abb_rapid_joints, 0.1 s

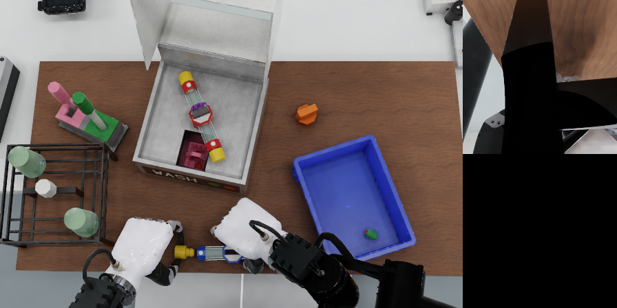R joints 23 -12 26 106 -128 38 -28, 234 28 49, -37 37 -85, 70 71 1, 36, tips -56 110 186, -63 170 204, -63 120 151, -83 124 141, -103 129 132. L joints 17 21 -46 -114 138 -8 29, 235 120 48, -5 -59 -81, 99 -10 1, 20, tips 36 116 188, 39 174 198, 43 127 147, 64 131 139, 85 135 132. Camera 159 4 976, 26 3 -96, 2 -100 -3
T_ROB_R: MoveAbsJ [22.5,-11.7,25.5,106.0,-127.9,38.0,-27.9], vmax, fine, tool0;
T_ROB_R: g_MoveTo 35.5;
T_ROB_R: Set_thumb [-56.0,110.5,186.2];
T_ROB_R: Set_index [-62.5,169.8,203.8];
T_ROB_R: Set_middle [-63.1,119.7,150.6];
T_ROB_R: Set_ring [-83.3,124.4,140.8];
T_ROB_R: Set_little [-103.3,129.4,131.8];
T_ROB_L: MoveAbsJ [17.0,21.1,-46.2,-113.5,137.6,-8.3,29.4], vmax, fine, tool0;
T_ROB_L: g_MoveTo 20.1;
T_ROB_L: Set_thumb [36.0,115.7,187.7];
T_ROB_L: Set_index [38.7,173.7,198.1];
T_ROB_L: Set_middle [43.0,126.7,146.6];
T_ROB_L: Set_ring [64.4,131.5,139.5];
T_ROB_L: Set_little [85.4,135.1,132.3];

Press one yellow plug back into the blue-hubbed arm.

T_ROB_R: g_MoveTo 0.0;
T_ROB_R: Set_thumb [-56.1,110.0,186.4];
T_ROB_R: Set_index [-62.6,169.6,203.8];
T_ROB_L: MoveAbsJ [17.4,21.3,-46.2,-113.5,137.6,-8.0,29.2], vmax, fine, tool0;
T_ROB_L: g_MoveTo 0.0;
T_ROB_L: Set_thumb [36.0,115.8,187.7];
T_ROB_L: Set_index [38.7,173.5,198.1];
